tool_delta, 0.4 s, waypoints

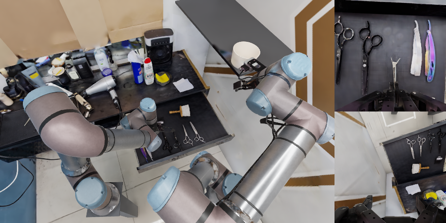R 356 626 522, -2 88 47, -100 -2 -2, 87. L -83 1040 501, 2 100 -2, -93 1 -37, 4. Camera 1035, 1 84 54, 100 -1 0

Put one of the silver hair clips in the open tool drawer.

L499501522500500500497
